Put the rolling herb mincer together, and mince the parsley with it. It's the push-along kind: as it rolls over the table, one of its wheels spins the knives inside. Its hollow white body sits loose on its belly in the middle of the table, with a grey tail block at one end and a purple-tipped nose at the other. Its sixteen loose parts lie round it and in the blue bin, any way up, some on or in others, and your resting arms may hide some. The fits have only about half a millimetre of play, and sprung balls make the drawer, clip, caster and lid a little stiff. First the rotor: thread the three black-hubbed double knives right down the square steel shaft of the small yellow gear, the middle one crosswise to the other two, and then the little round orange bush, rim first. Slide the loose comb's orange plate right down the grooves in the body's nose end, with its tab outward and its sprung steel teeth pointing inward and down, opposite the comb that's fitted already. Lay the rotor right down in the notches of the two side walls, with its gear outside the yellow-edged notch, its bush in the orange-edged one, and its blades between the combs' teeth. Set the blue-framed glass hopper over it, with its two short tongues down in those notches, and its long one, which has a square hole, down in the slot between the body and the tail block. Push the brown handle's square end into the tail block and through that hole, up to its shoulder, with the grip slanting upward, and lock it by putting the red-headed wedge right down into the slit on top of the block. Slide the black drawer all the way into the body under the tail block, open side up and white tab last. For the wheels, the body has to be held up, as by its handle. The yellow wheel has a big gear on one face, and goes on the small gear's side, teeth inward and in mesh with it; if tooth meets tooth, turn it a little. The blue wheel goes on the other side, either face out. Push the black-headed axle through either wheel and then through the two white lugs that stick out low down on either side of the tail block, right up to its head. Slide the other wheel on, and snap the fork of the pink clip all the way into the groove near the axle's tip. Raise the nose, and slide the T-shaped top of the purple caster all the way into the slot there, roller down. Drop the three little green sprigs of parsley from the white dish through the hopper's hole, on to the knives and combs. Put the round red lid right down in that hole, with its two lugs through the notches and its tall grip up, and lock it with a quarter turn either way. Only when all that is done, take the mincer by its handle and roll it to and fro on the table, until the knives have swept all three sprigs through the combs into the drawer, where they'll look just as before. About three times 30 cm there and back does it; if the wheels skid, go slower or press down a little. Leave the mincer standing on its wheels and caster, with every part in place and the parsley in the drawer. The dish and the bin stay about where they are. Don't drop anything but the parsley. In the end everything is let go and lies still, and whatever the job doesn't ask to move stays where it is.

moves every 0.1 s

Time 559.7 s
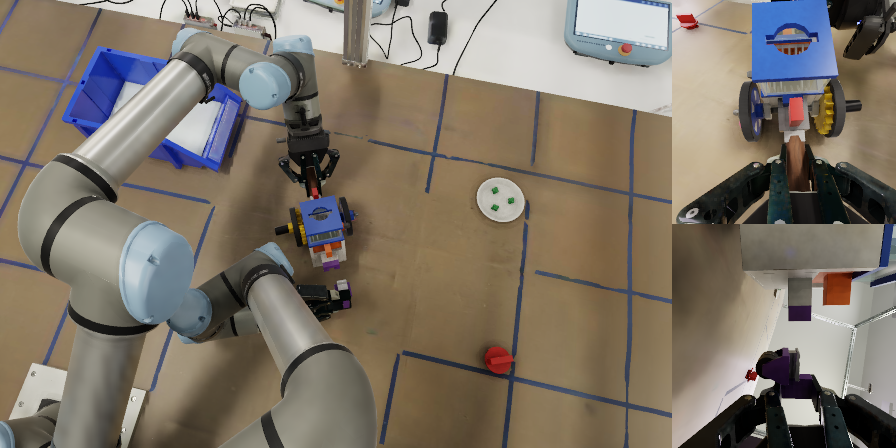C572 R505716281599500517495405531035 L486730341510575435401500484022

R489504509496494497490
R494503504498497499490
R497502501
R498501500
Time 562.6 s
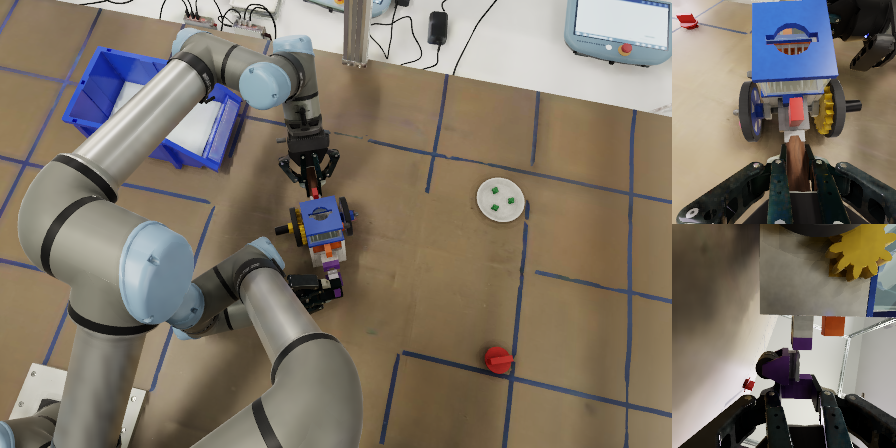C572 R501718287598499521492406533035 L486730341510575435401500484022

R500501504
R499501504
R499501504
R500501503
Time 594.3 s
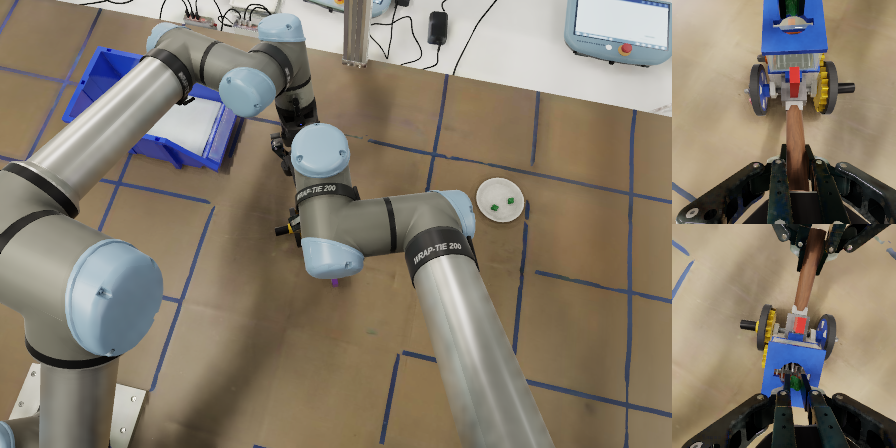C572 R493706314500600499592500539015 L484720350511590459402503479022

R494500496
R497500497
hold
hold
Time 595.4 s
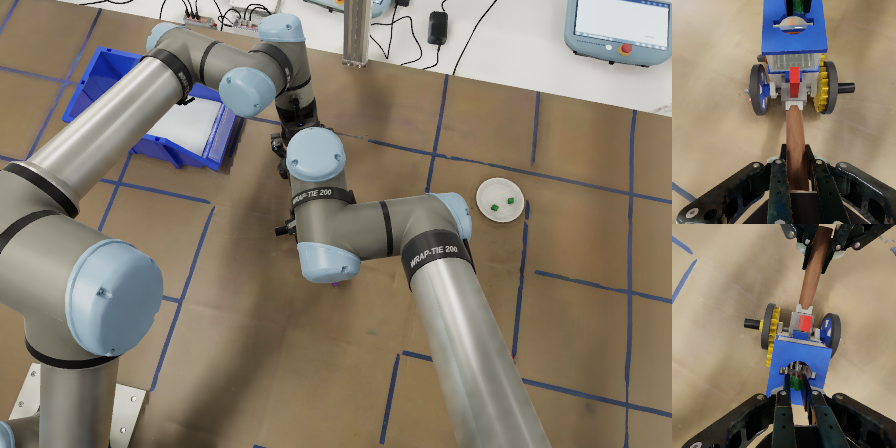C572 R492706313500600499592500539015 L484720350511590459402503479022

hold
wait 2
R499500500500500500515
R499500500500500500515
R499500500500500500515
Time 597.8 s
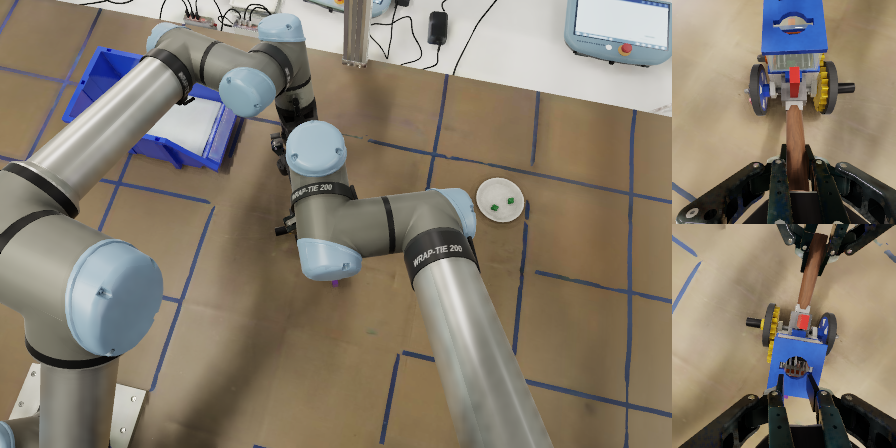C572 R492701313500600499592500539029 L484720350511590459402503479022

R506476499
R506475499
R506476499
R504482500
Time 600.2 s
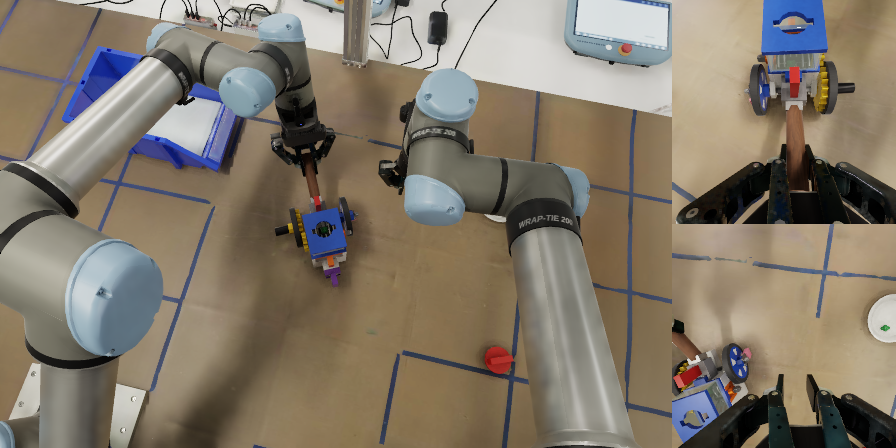C572 R538700332500600499599500484029 L484720350511590459402503479022

R637524524501545500500
R605519515500534500500
R625522510501540500500
R627523504500540500500
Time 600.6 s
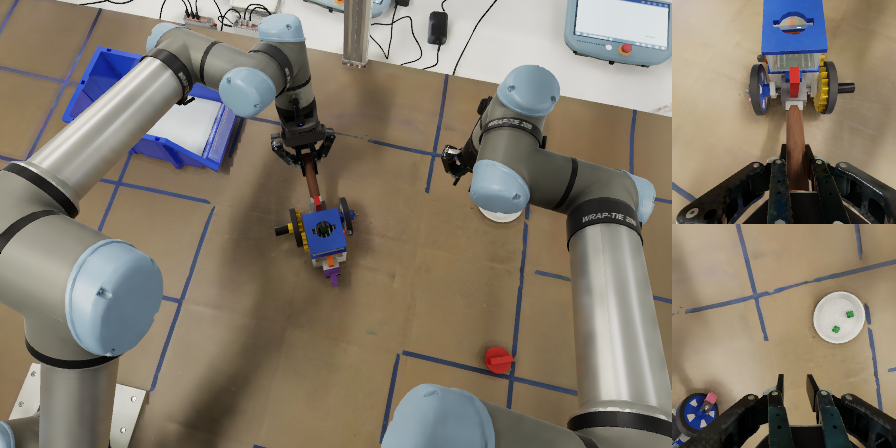C572 R567705337500600500588500453029 L484720350511590459402503479022

R601518501500531500500
R584515498500526500500
R553510498500516500500
R532507498500510500500
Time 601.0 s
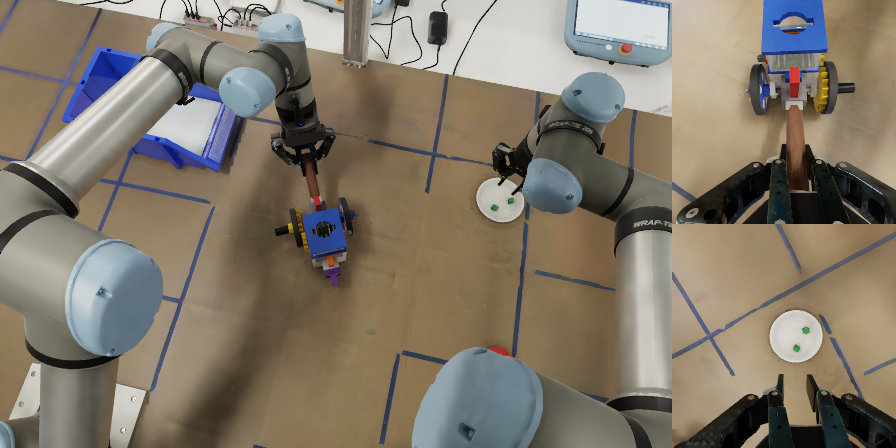C572 R588709337500600500575500434029 L484720350511590459402503479022

R517504499500505500500
R508503500
R504502500
R502502501
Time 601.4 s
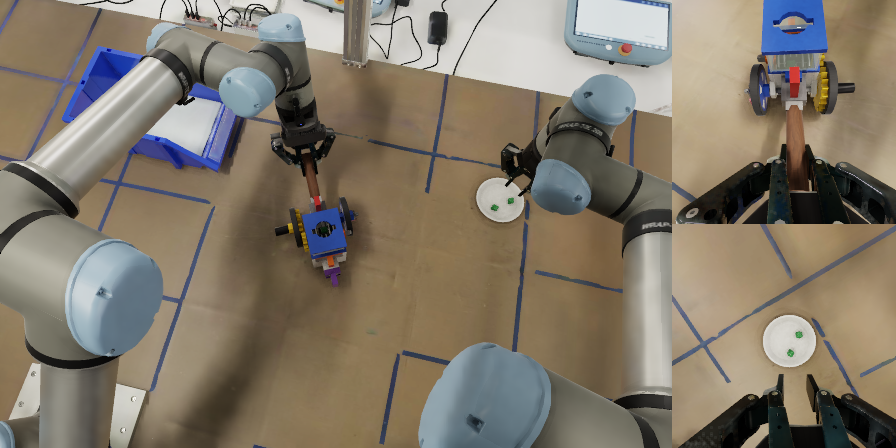C572 R591709336500600500573500432029 L484720350511590459402503479022

hold
hold
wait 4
R499505500
R499511500
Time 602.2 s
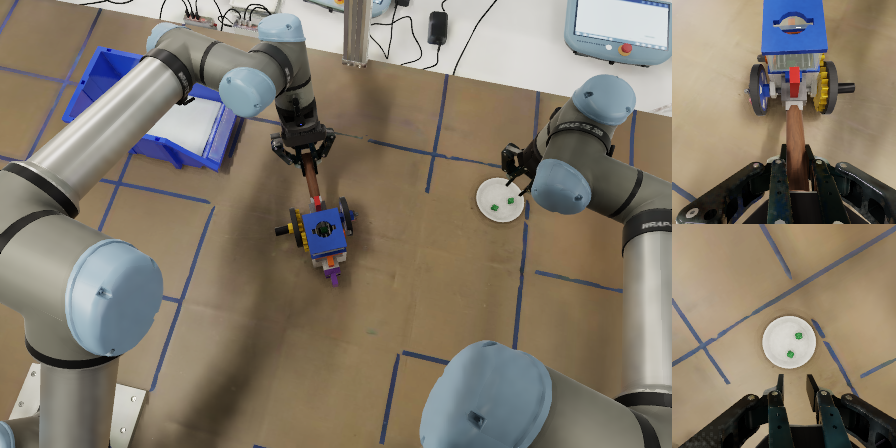C572 R592710337500600500573500432029 L484720350511590459402503479022

R499517500
R498522499
R498524499
R498525499
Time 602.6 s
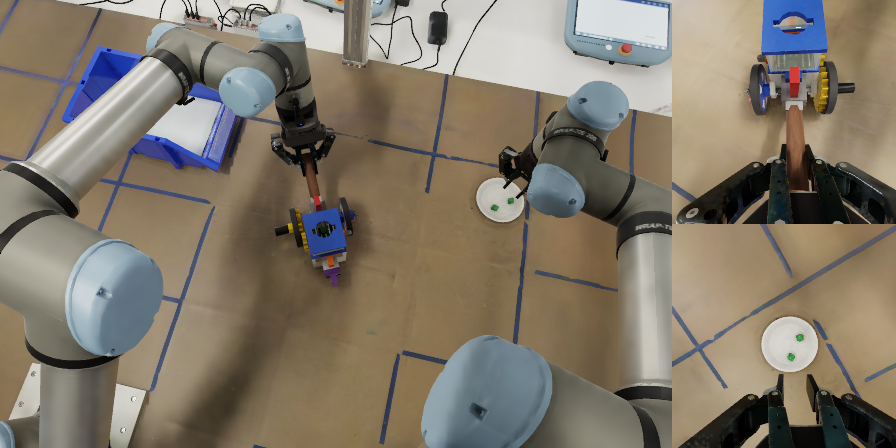C572 R592714337500600500573500432029 L484720350511590459402503479022

R498526499
R499526499
R499526499
R499526499
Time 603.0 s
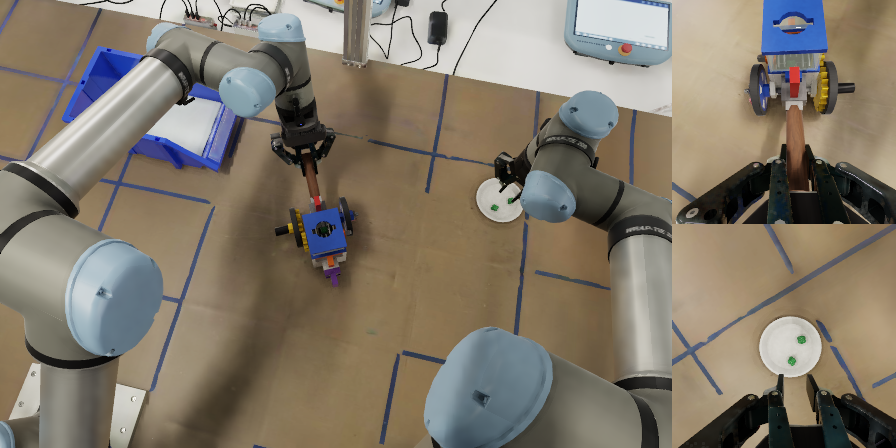C572 R592720337500600500573500432029 L484720350511590459402503479022

R499526498
R498526498
R498526498
R498526499
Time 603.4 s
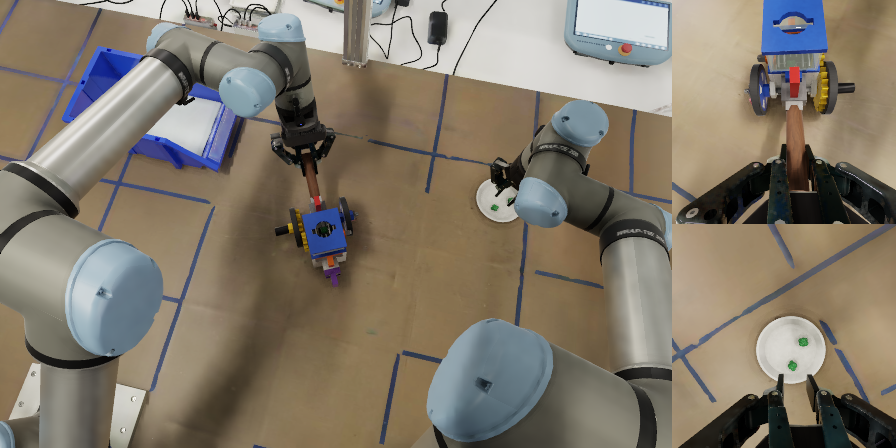C572 R592726337500600500573500432029 L484720350511590459402503479022

R499526499
R499526499
R499526499
R499526499
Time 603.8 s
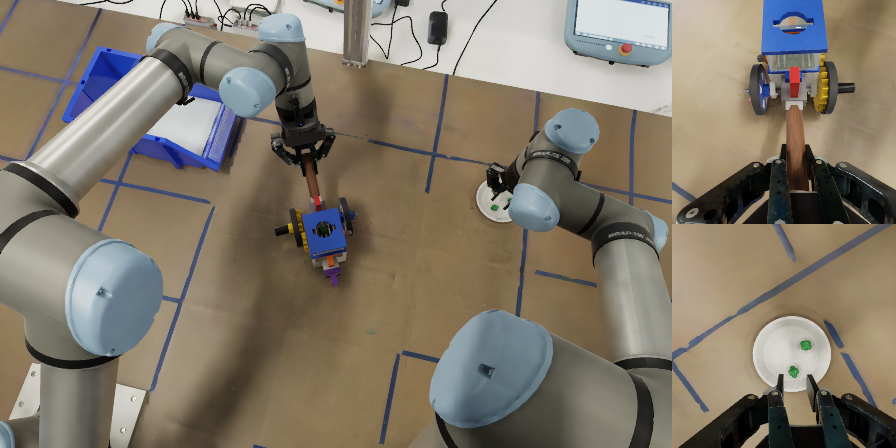C572 R592732337500600500573500432029 L484720350511590459402503479022

R499521499
R499521499
R499521498
R498517498
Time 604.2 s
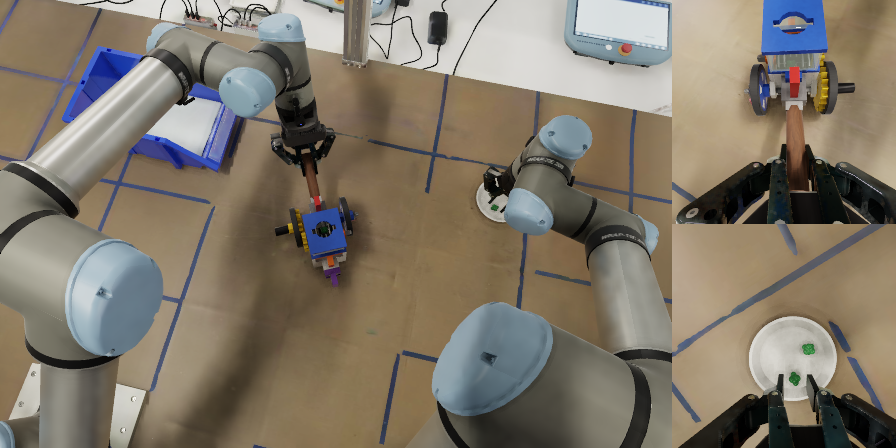C572 R592737337500600500573500432029 L484720350511590459402503479022

R498514498
R499511498
R499509499
R499508499
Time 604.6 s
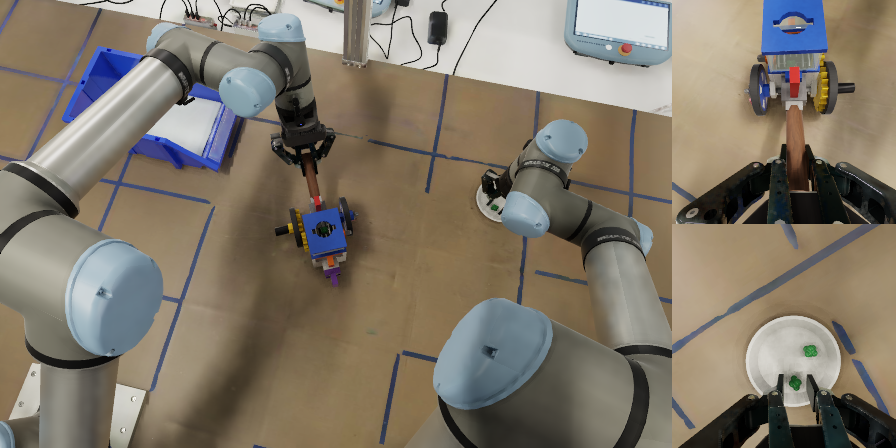C572 R592740337500600500573500432029 L484720350511590459402503479022

R499506499500500500470
R499504499500500500470
R499503499500500500470
R499502498
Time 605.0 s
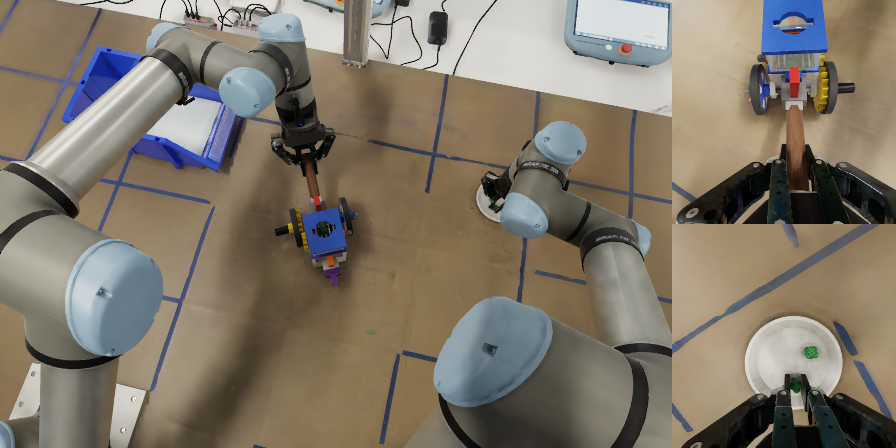C572 R592740337500600500573500432015 L484720350511590459402503479022

R499502498500500500485
R499501498499500500485
R499501498499500500485
R499501498
R498501498
R499501498
R499501499
R499499499
R499496499
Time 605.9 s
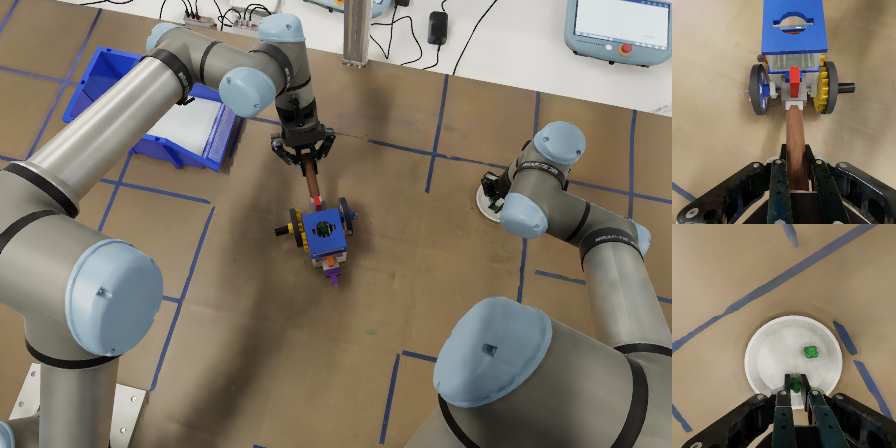C572 R592740337500600500573500432015 L484720350511590459402503479022

R499490499
R499485499
R499480500
R499475501
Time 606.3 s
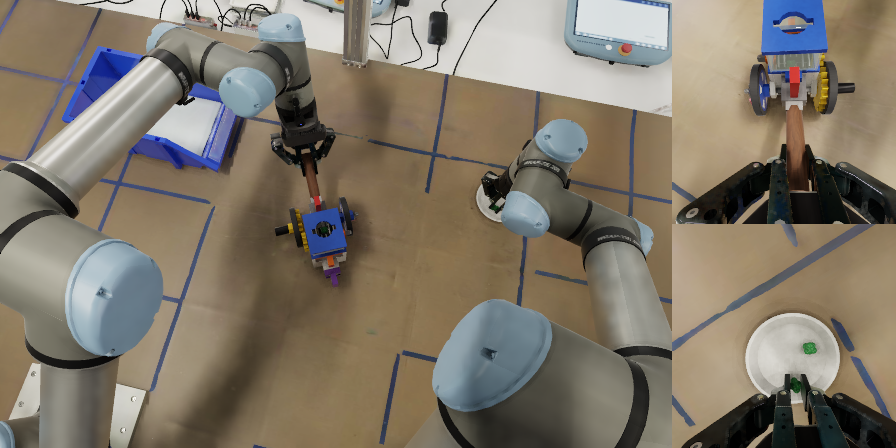C572 R591738336500600499573500432015 L484720350511590459402503479022

R499474501
R499473501
R499472501
R498472501
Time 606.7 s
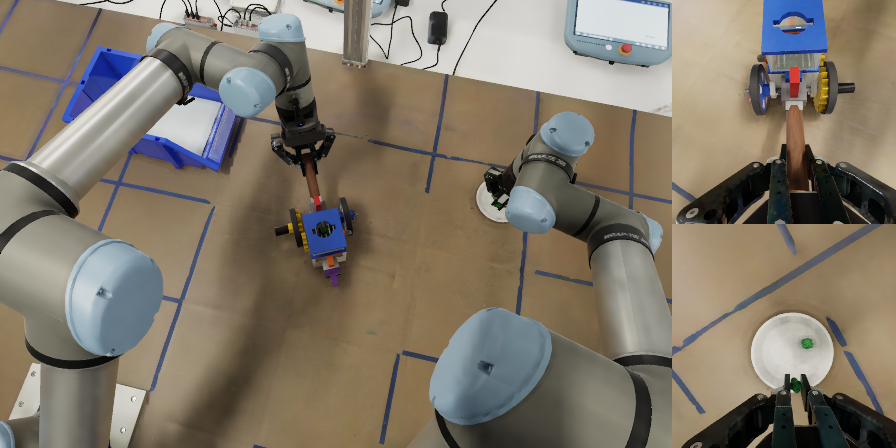C572 R591733336500600499573500432015 L484720350511590459402503479022

R498474501
R498474500
R497474500
R496473500
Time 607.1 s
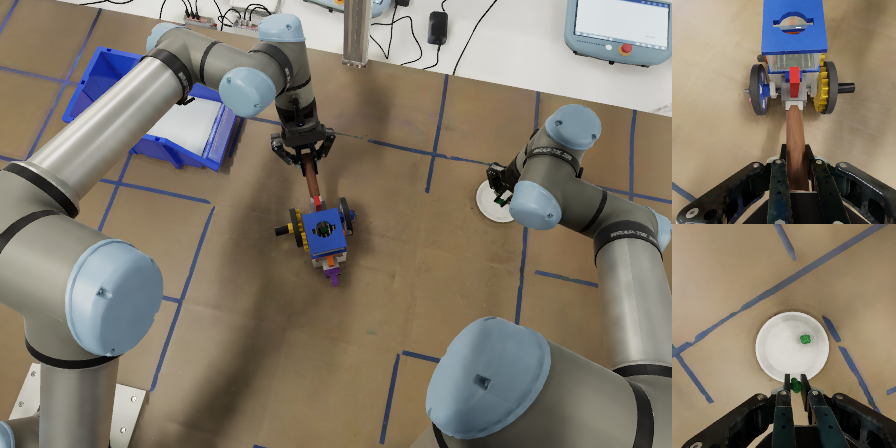C572 R590727336500600499573500432015 L484720350511590459402503479022

R496473500
R496472500
R496472500
R497478500
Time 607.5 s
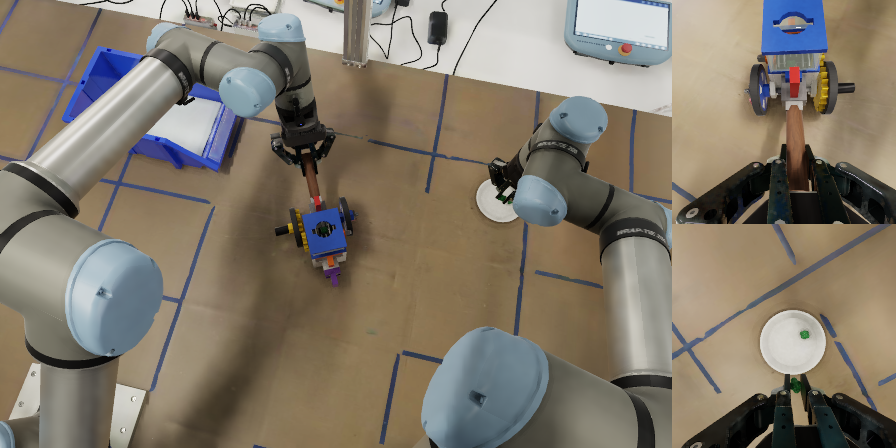C572 R589721336500600499573500432015 L484720350511590459402503479022

R496478500
R494478500
R493477499
R492475499
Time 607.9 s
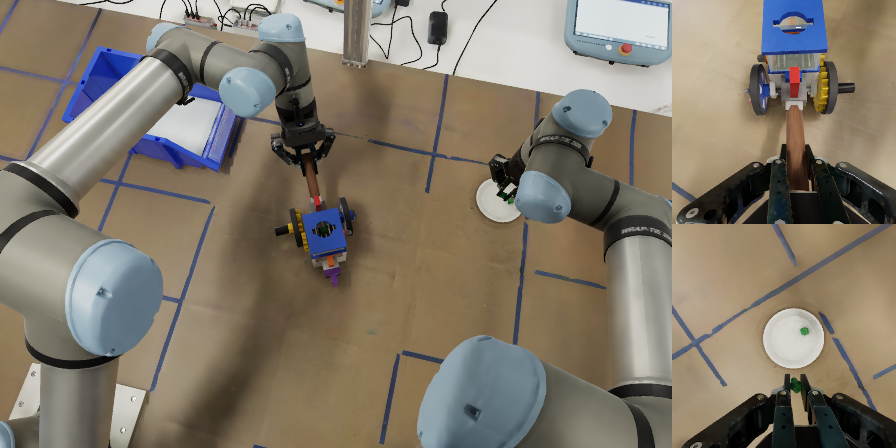C572 R588717335500600499573500432015 L484720350511590459402503479022

R492474499
R492474499
R491475499
R489475498
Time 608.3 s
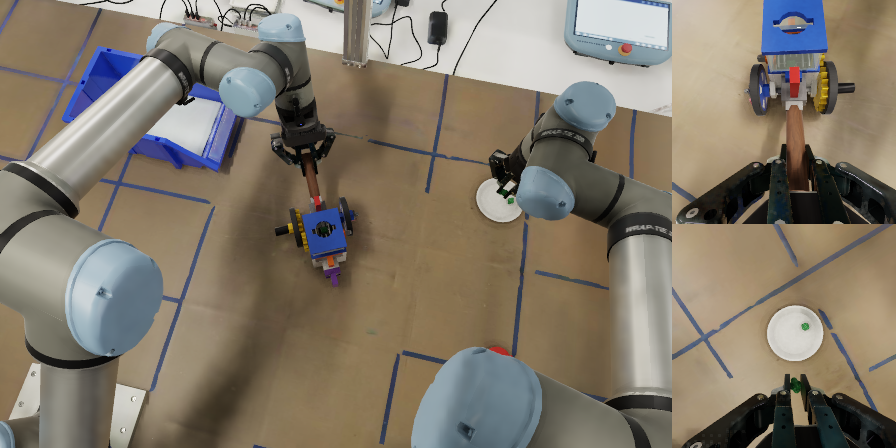C572 R586712335500600499573500432015 L484720350511590459402503479022

R488476498
R487476498
R487476498
R488477498
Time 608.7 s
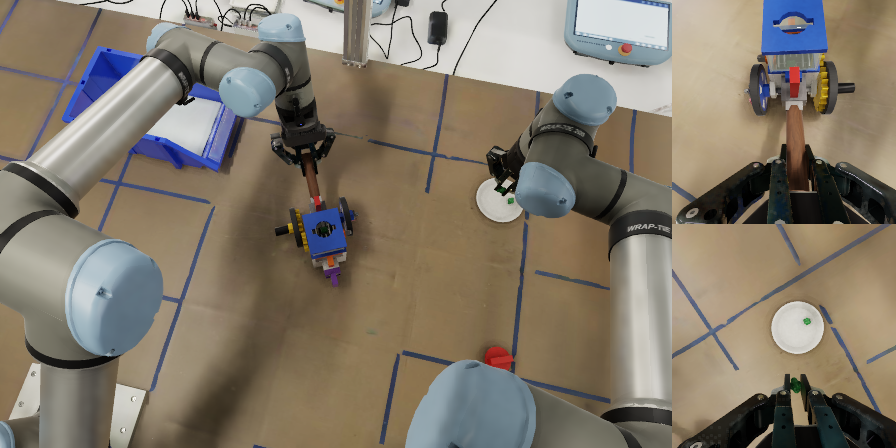C572 R583707334500600499573500432015 L484720350511590459402503479022

R486478497
R485479497
R484480497
R483480497
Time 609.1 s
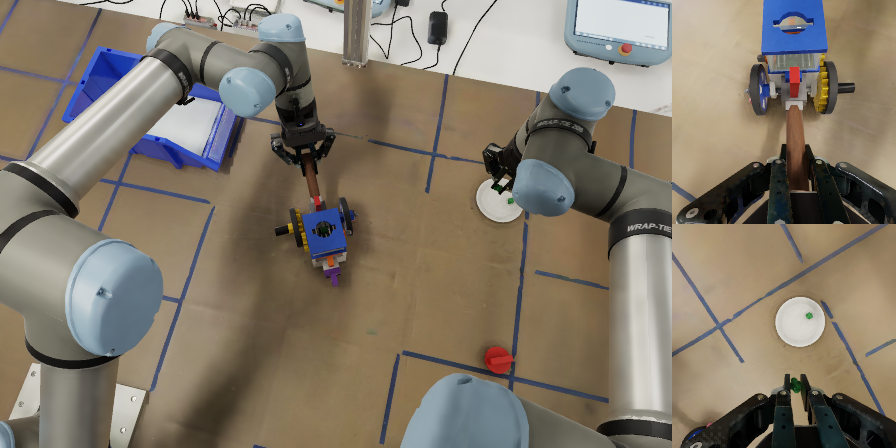C572 R579702334500600499573500432015 L484720350511590459402503479022

R487484498
R491488498
R495492499
R497495500
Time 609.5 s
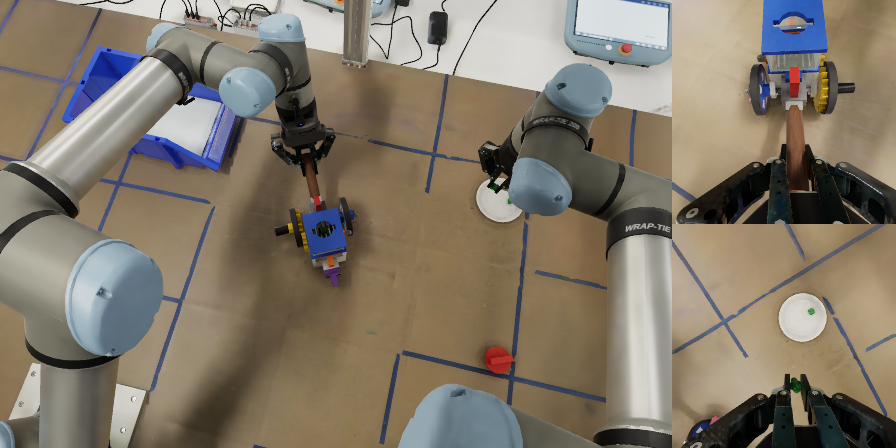C572 R577700333500600499573500432015 L484720350511590459402503479022

R499496500
R499497500
R500497500
R500498500
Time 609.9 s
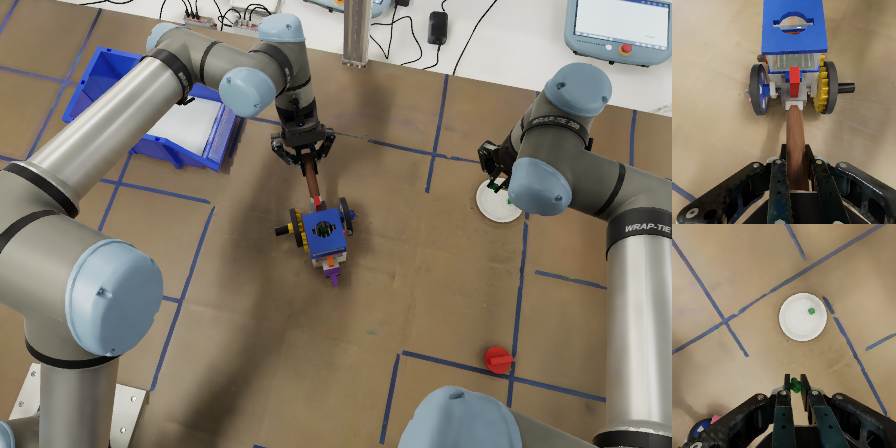C572 R577699333500600500573500432015 L484720350511590459402503479022

hold
hold
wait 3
R488501501
R455504501500499500490
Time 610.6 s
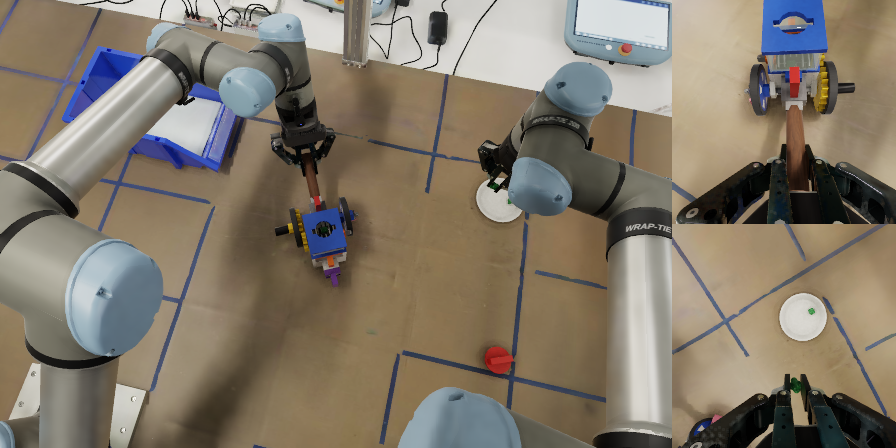C572 R576699333500600500573500432015 L484720350511590459402503479022

R409508499500497500490
R360513490500495500490
R377512490500496500490
R351515477499495500490
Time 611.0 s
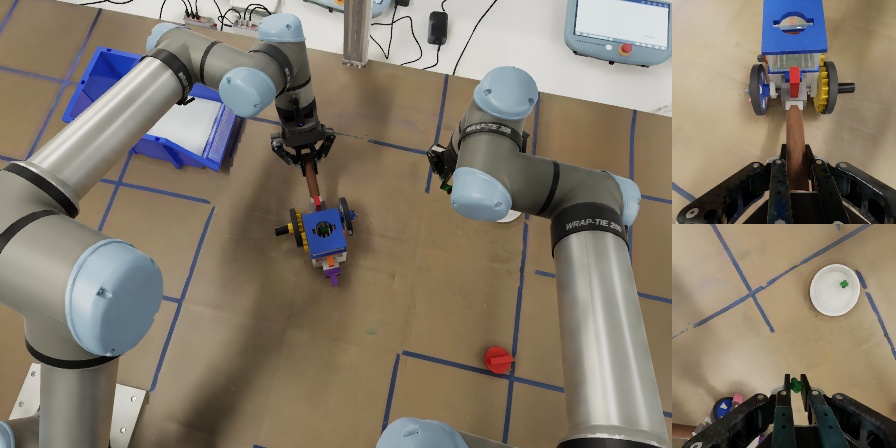C572 R550701332500600500575500434015 L484720350511590459402503479022

R389511479499496500490
R369514465499495500490
R402510470500497500490
R387512459500496500490
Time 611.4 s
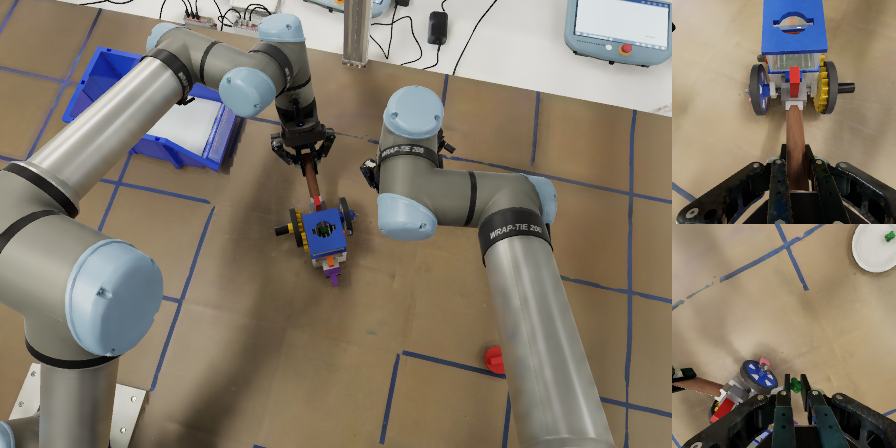C572 R521703326500600500578500437015 L484720350511590459402503479022

R389512453500496500490
R402511455500496500490
R429508465
R457506477
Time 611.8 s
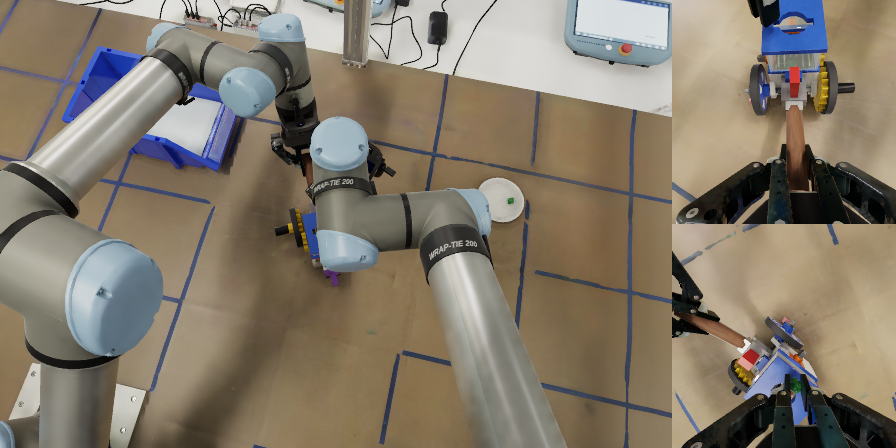C572 R498706316500600500579500439015 L484720350511590459402503479022

R477504486
R489502493
R495502496
R498501498
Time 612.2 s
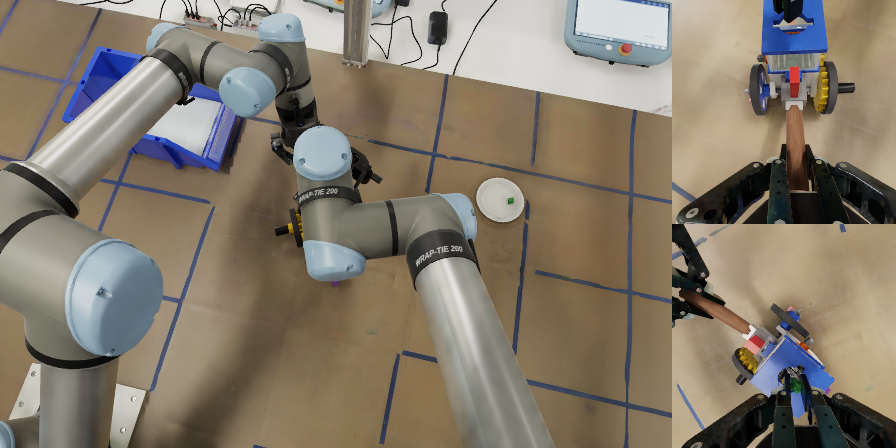C572 R494706314500600500580500440015 L484720350511590459402503479022

R499501498
hold
hold
hold
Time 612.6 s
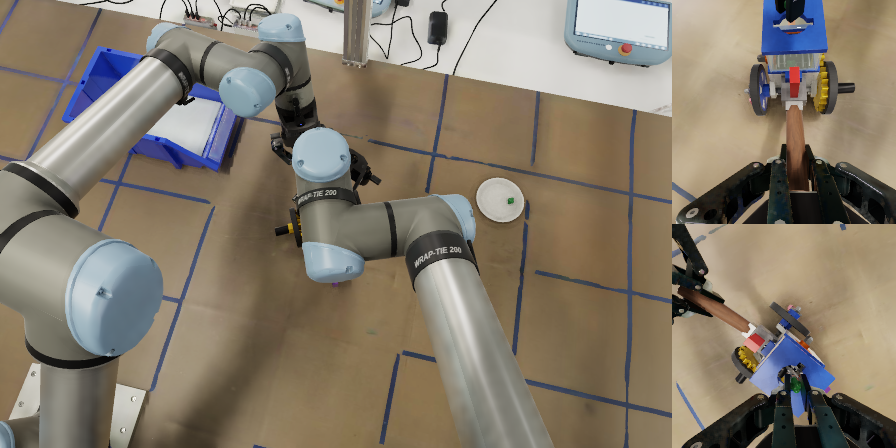C572 R493706313500600500580500440015 L484720350511590459402503479022

hold
hold
R501500501500500500515
R501500501500500500515
R501500501500500500515
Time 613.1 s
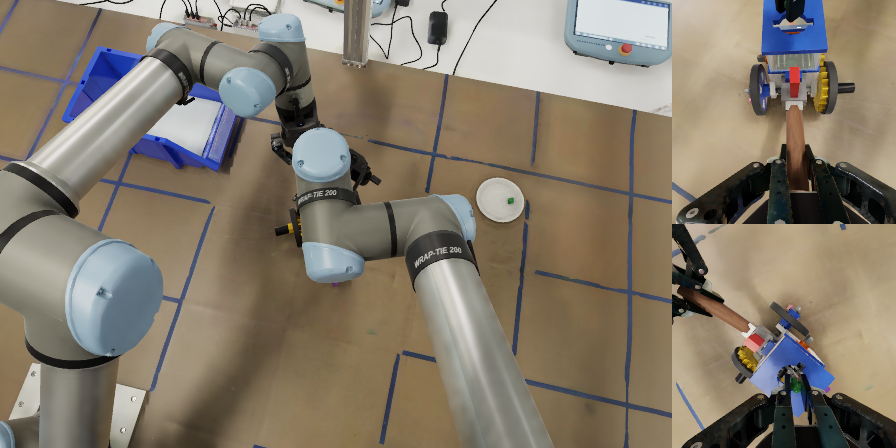C572 R493706313500600500580500440018 L484720350511590459402503479022

R501500501500500500515
R501500501500500500508
hold
hold
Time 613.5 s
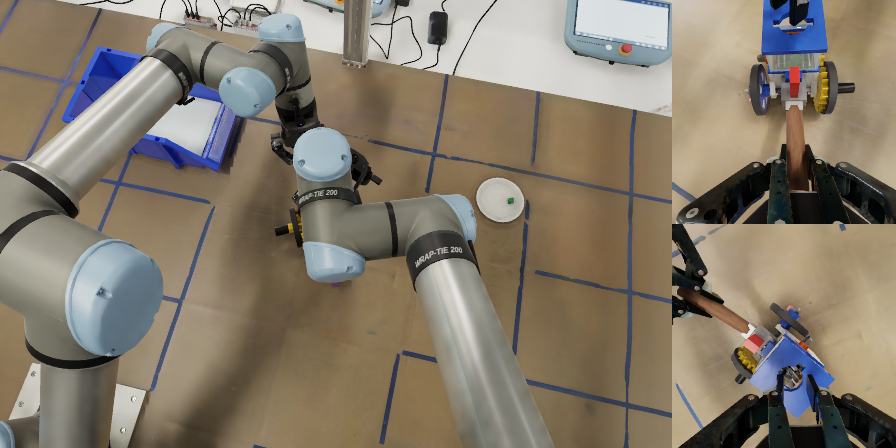C572 R494706314500600500580500440029 L484720350511590459402503479022

hold
hold
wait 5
R499497499
R499494499
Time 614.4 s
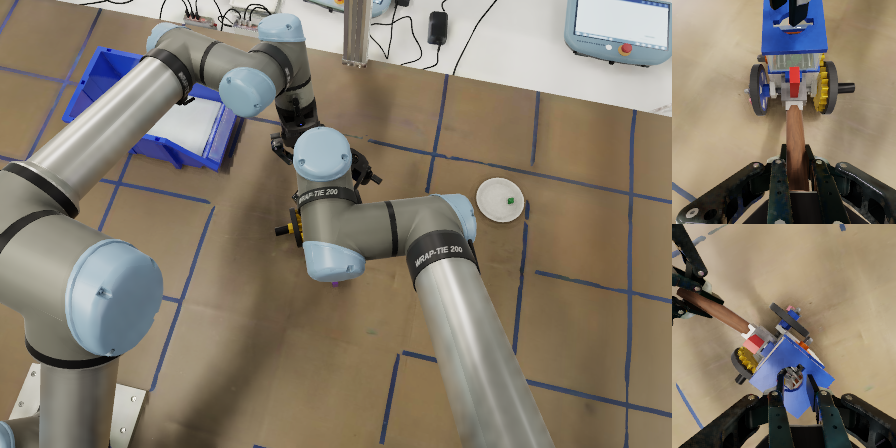C572 R494706314500600499580500440029 L484720350511590459402503479022

R501488499
R502482499
R503478499
R504477499
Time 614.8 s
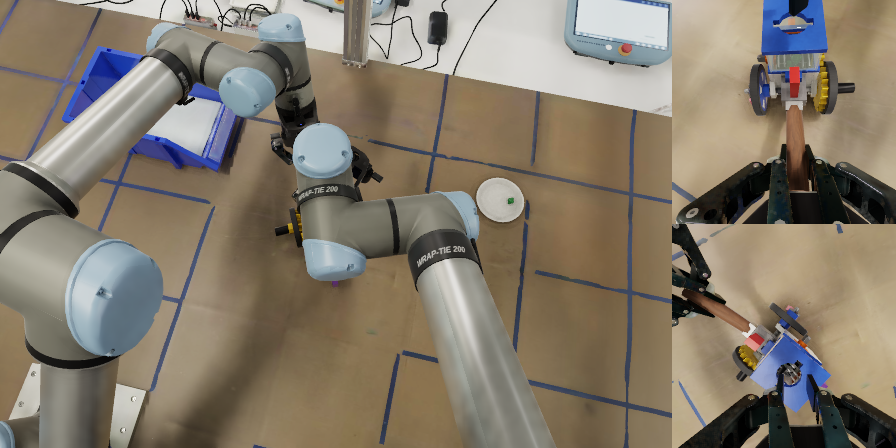C572 R494703313500600499580499440029 L484720350511590459402503479022

R505476500
R505476499
R506475499
R505476499
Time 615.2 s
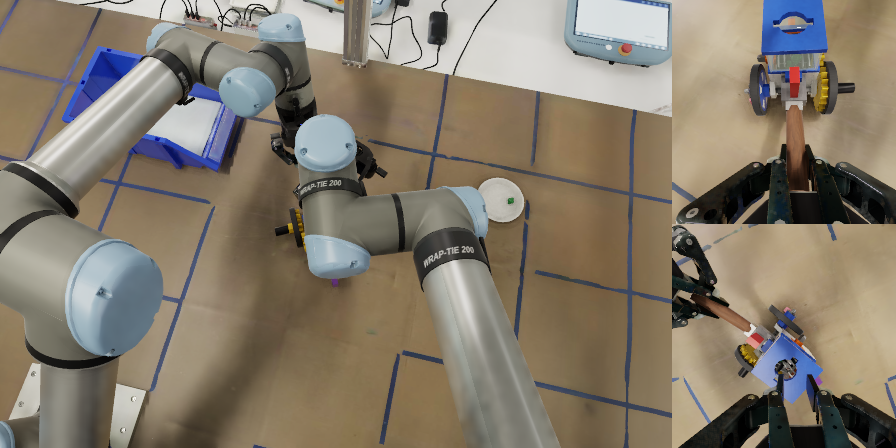C572 R495698313500600499580499440029 L484720350511590459402503479022

R504481500
R503487500
R502492500
R501495500
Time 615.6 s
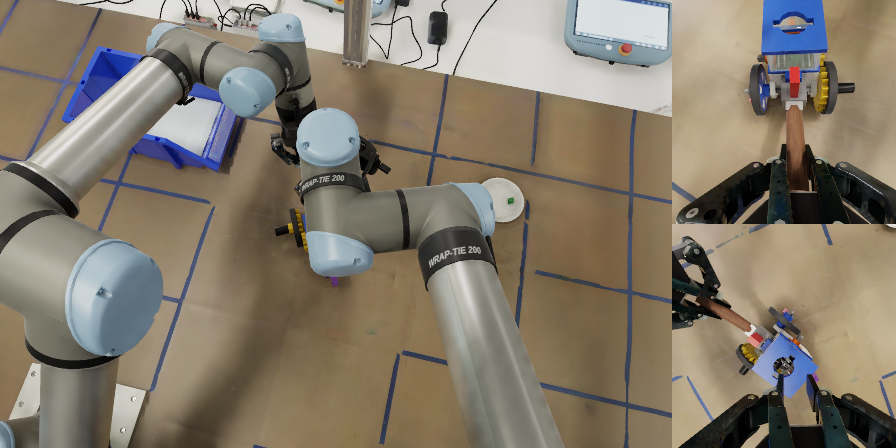C572 R496695313500600499580499440029 L484720350511590459402503479022

R501497500
R500498500
hold
hold
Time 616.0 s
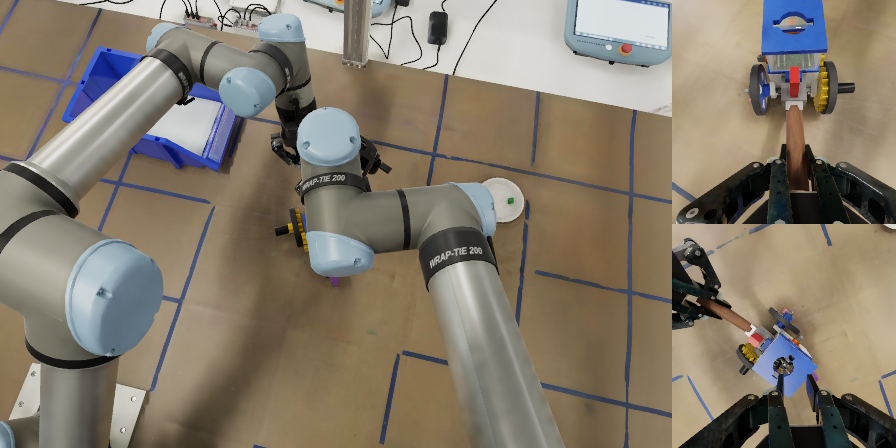C572 R496694313500600500580500440029 L484720350511590459402503479022

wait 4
R509504507500504500500
R536513526500514500500
R577527549500529500500
R627544571500545500500
R613539561500539500500
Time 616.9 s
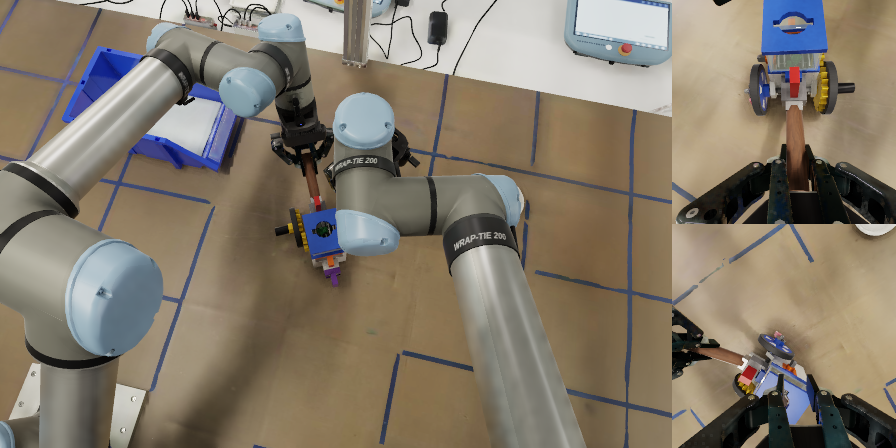C572 R511699323500600500566500425029 L484720350511590459402503479022

R588530544500530500500
R616540545500537500500
R590531532500529500500
R637547538500542500500
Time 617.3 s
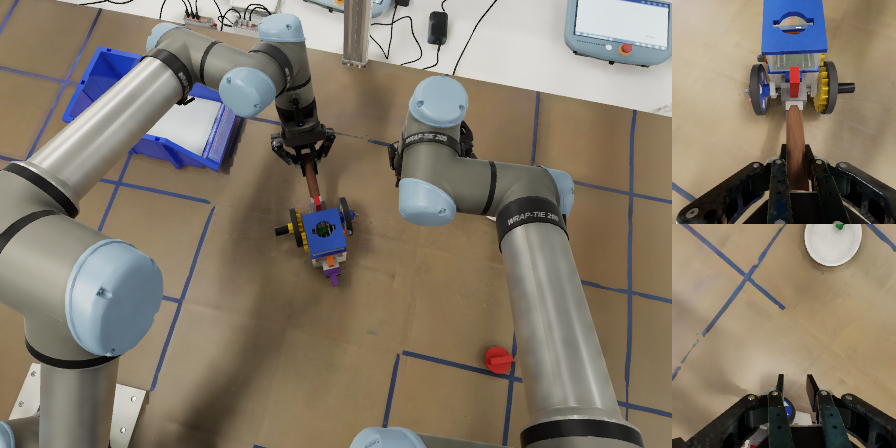C572 R536707334500600500542500409029 L484720350511590459402503479022

R610538527500534500500
R647550524500543500500
R614540515500533500500
R637548509500540500500
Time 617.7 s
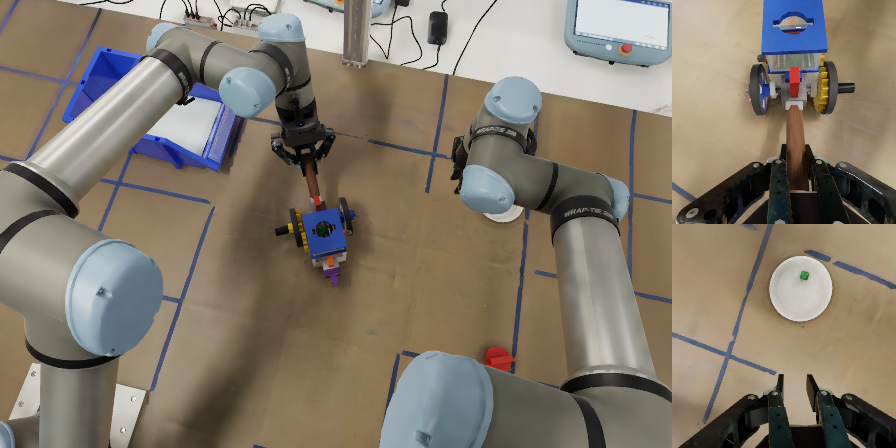C572 R567717341500600500512500401029 L484720350511590459402503479022

R603537504500530500500
R610540498500532501500
R593534495500526501500
R569526495500519501500
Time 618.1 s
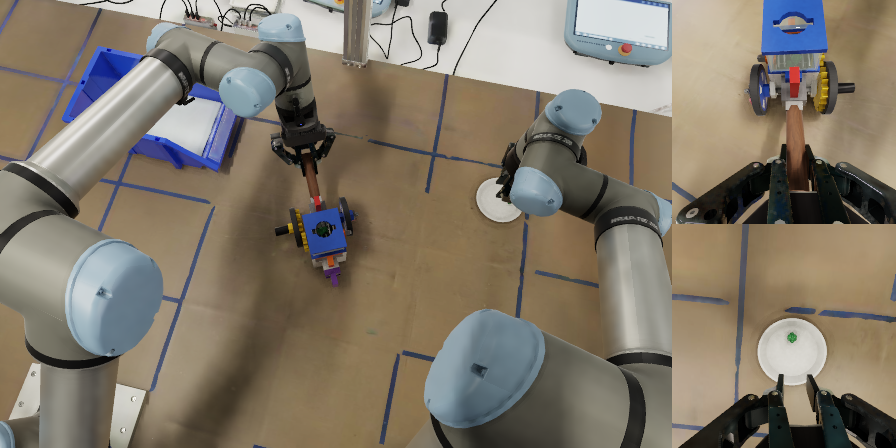C572 R593726342500600500486500401029 L484720350511590459402503479022

R545517496500513500500
R525510497499507500500
R512506498499504500500
R506504499
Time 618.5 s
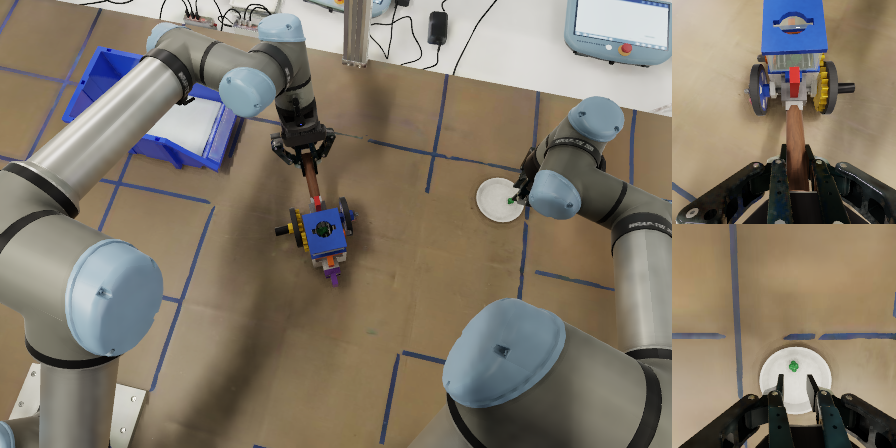C572 R601729341500600500478500402029 L484720350511590459402503479022

R502503499
R501502499
hold
hold
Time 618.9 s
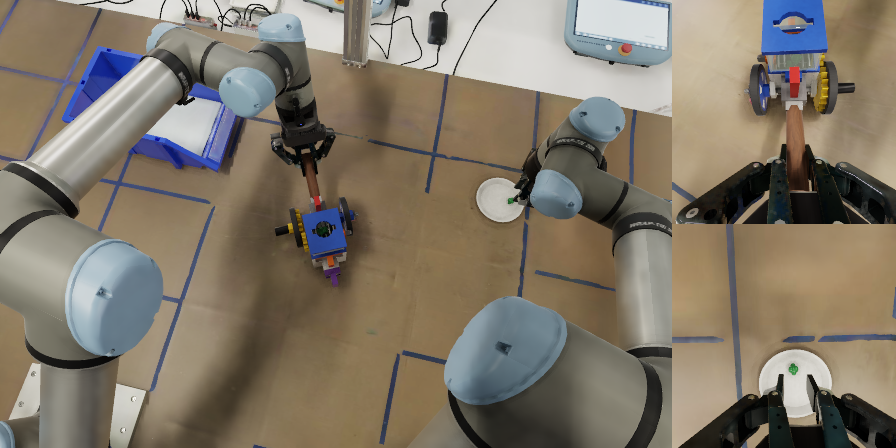C572 R602730341500600500477500403029 L484720350511590459402503479022

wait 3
R499503500
R499507500
R499511500
R499514500
R499518500
R499521500
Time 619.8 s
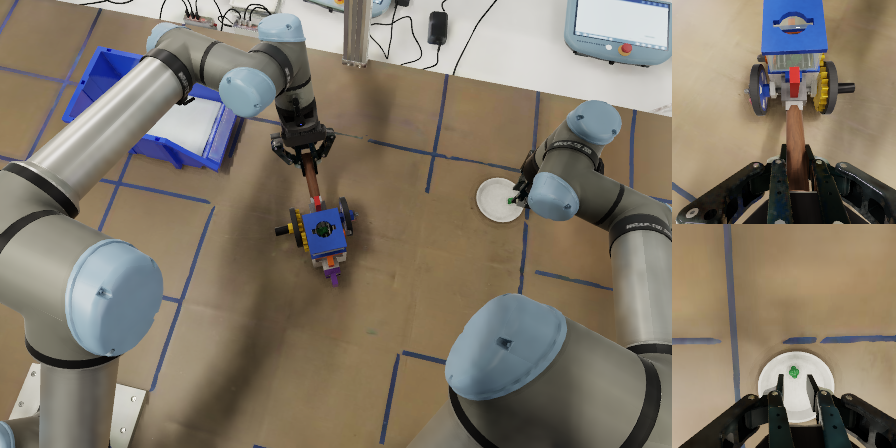C572 R602732341500600500477500403029 L484720350511590459402503479022

R498518500
R498519500
R498520500
R499517499
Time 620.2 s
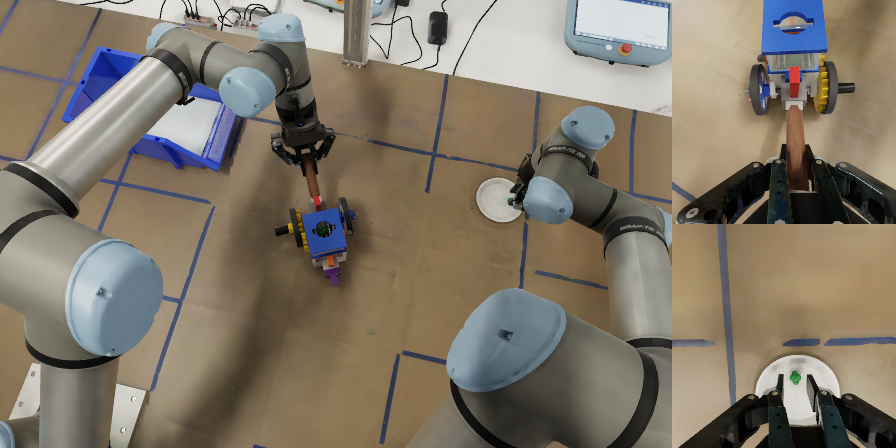C572 R602737341500600500477500403029 L484720350511590459402503479022

R499514499
R499511499
R499508499
R499507500
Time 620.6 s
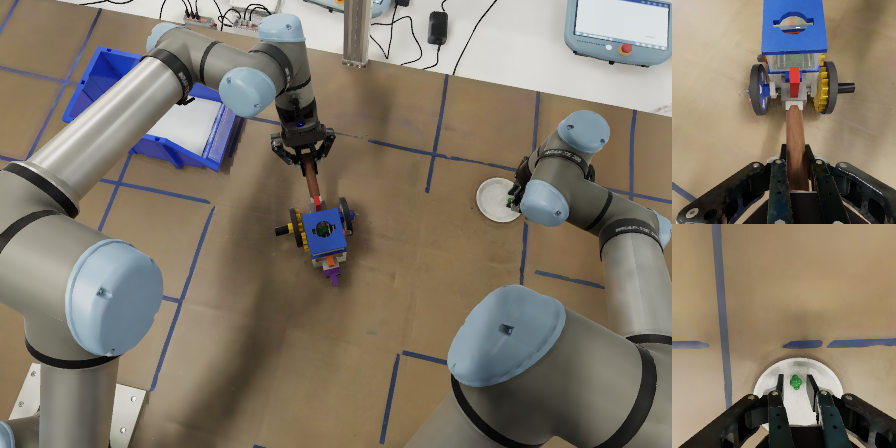C572 R601740341500600500477500403029 L484720350511590459402503479022

R499506500500500500470
R499504500500500500470
R499503499500500500470
R499502499
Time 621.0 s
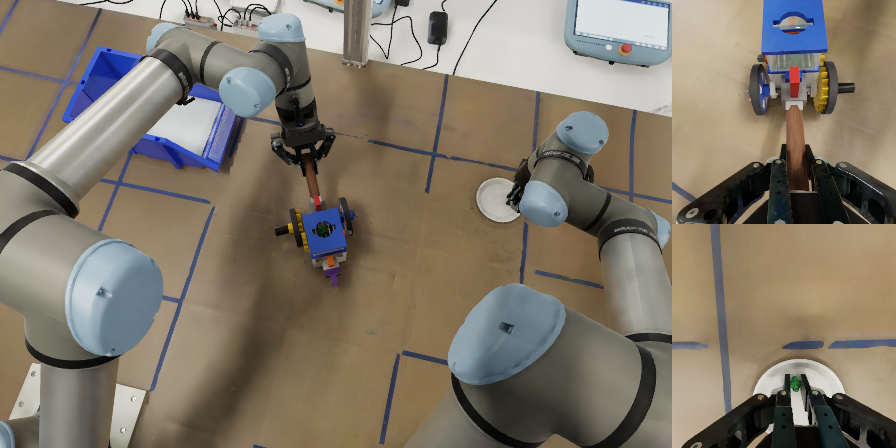C572 R602740341500600500477500403014 L484720350511590459402503479022

R499502499500500500485
R499502499500500500485
R499502499500500500485
R499502499
R499502499
R499502499
R499502499
R499499499
R499497499
R498491499
R498485499
